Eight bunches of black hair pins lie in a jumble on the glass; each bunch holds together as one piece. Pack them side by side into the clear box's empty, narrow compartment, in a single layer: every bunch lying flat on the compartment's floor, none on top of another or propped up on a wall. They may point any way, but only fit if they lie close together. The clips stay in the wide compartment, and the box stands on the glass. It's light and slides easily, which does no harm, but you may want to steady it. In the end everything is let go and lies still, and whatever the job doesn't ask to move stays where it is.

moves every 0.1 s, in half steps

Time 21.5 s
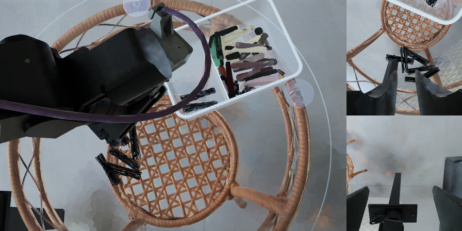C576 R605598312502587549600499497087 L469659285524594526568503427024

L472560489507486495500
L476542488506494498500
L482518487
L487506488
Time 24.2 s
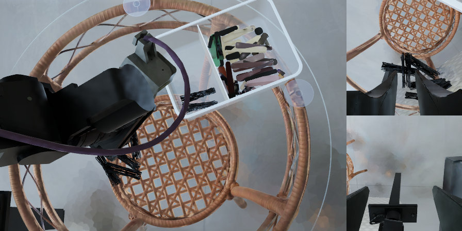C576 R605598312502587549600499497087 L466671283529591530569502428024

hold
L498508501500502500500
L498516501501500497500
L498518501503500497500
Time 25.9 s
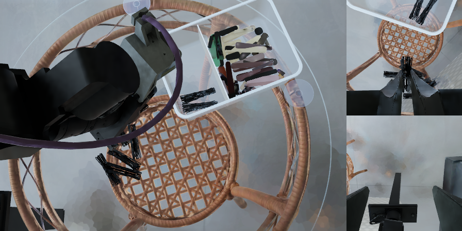C576 R605598312502587549600499497087 L476655288546583532560498420010

L632460570511556502491
L609496561507552508491
L593510552507548508491
L563516536502534506491
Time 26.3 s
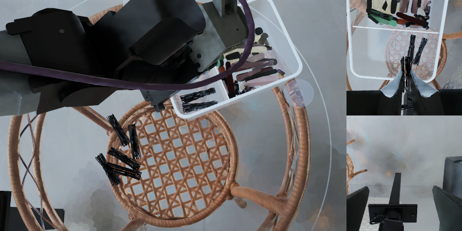C576 R605598312502587549600499497087 L493654297550583524540503408010

L541518523501524504491
L524510512499514503491
L519502510500508500491
L516496509
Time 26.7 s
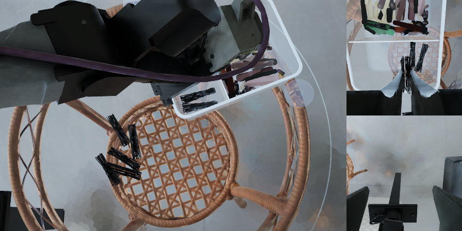C576 R605598312502587549600499497087 L495657298550584520532504405010

L514496510
L514496510
L514496510
L512498508
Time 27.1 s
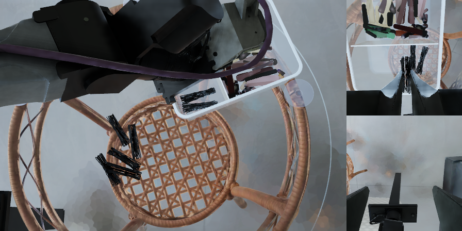C576 R605598312502587549600499497087 L496656299551584520532504405010

L506500504
hold
hold
hold
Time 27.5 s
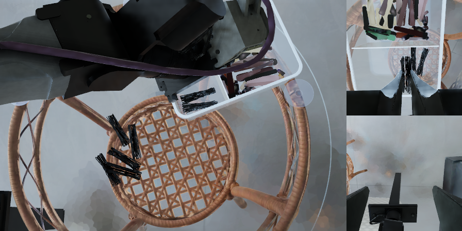C576 R605598312502587549600499497087 L497656299551584520532503405010

L501518502500500504491
L499534503498500507491
L497556503498500511491
L496568506497500514491
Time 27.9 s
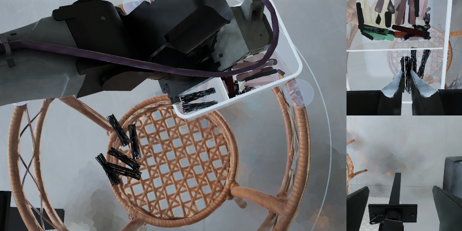C576 R605598312502587549600499497087 L497662299547587518531503405010

L498568507498498511491
L502560510501498508491
L504538509502498506491
L501526508
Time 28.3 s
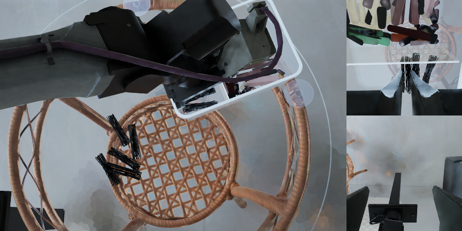C576 R605598312502587549600499497087 L496672300542589516531502405010

L503514501500498500491
L504510494496498500491
L506504487492500497491
L508502482490500495491
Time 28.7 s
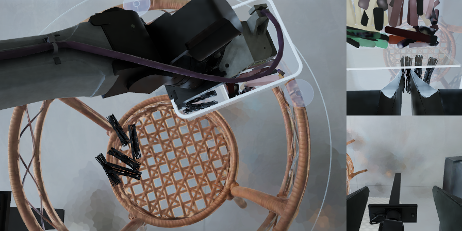C576 R605598312502587549600499497087 L497673299542590514530501405010

L505502485490498495514
L503500490492498497505
L504474494499498492500
L507448497502496489500
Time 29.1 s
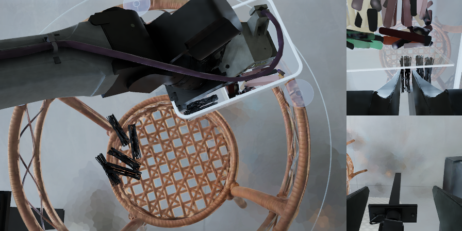C576 R605598312502587549600499497087 L497673298543590511530498405015

L508410499507496480500
L511372502511498472500
L509344501513498467500
L501342497513498467500
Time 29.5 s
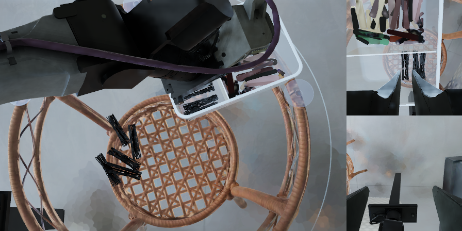C576 R605598312502587549600499497087 L499658298552584516530499405015

L477372490517516483504
L455398483520534497500
L431452475522564517500
L419490473521588533500
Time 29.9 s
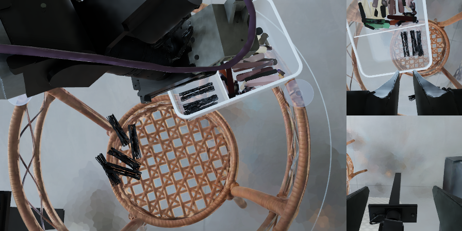C576 R605598312502587549600499497087 L489647295550586510512505401018

L413514469517608539500
L419520467513620534500
L430518463502626523500
L432524457493630520500
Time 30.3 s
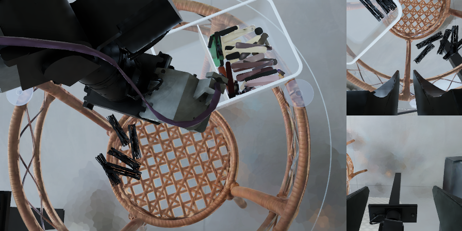C576 R605598312502587549600499497087 L472651288525596487456500410018

L440540454485624510500
L451558455477616502500
L467580465483582496500
L477598473490550495500
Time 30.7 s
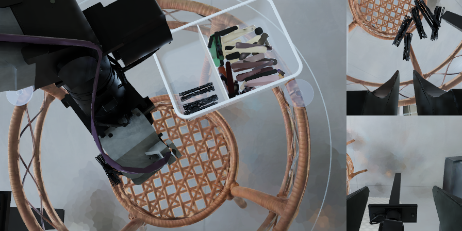C576 R605598312502587549600499497087 L466660284512595471418493443018

L484582480493526494500
L480560482495512498500
L483534483496506500500
L484522485
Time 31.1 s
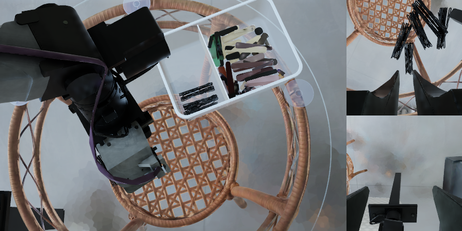C576 R605598312502587549600499497087 L465667283512595470414495450018

L486514486
L486514486
L486514486
L486514486
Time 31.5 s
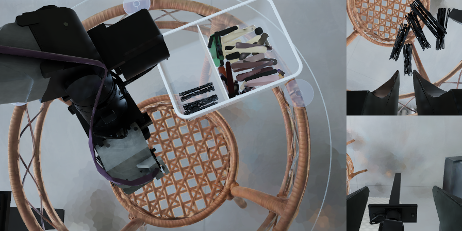C576 R605598312502587549600499497087 L464668283512595469414494450018

L489508487
L495504493
L499500496
hold
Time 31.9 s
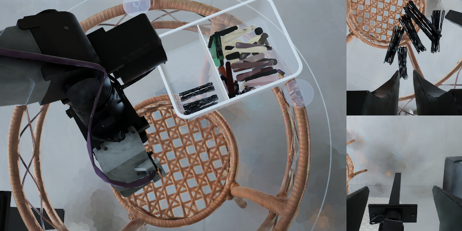C576 R605598312502587549600499497087 L463670281511594468414493450018

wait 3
L501510502503502497500
L500522504505504496500
L496528501505502496500
L496530501505502496500
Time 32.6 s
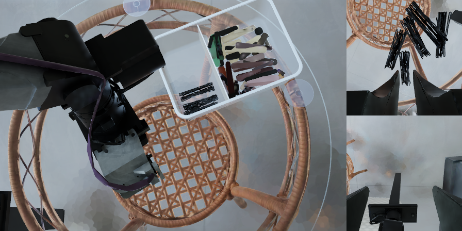C576 R605598312502587549600499497087 L464674282514594469413497451018

L499522503505500496500
L500514504505500496500
L500510504504500499482
L499508503503500501482
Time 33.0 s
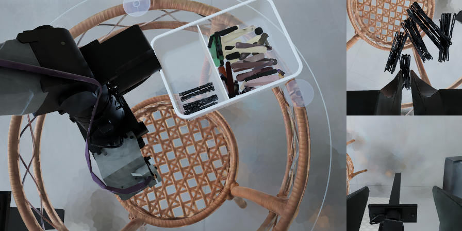C576 R605598312502587549600499497087 L464675282516594471413500451010

L499508503503500501490
L499508503503500501490
L499508503503500501490
L500488504505500496491
L502466506507500491491
L507426506513500482491
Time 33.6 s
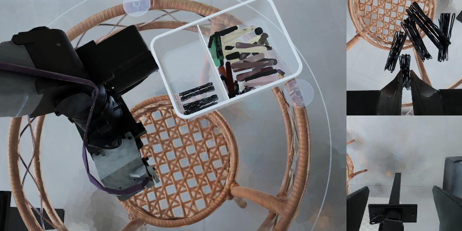C576 R605598312502587549600499497087 L464673282519594472413503451010

L510386509517500472491
L512364515520488469491
L513362517518476469491
L536394538508438482491
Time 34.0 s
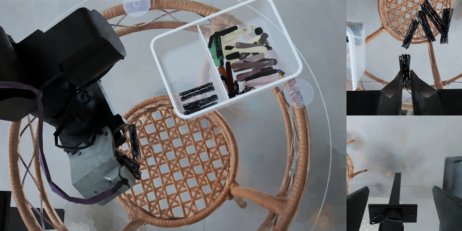C576 R605598312502587549600499497087 L466654283536592482418521447010

L560416561499404492491
L579450573486376497491
L587478572478362500491
L591500564471356496491
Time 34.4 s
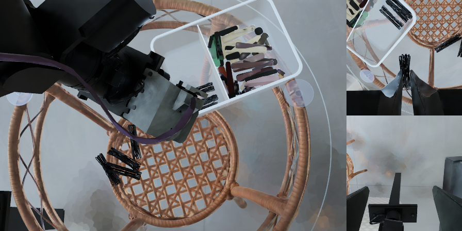C576 R605598312502587549600499497087 L479647294544590499458520411010

L598504559469354492491
L588522552471370492491
L581540544476386494491
L549542526483422500491
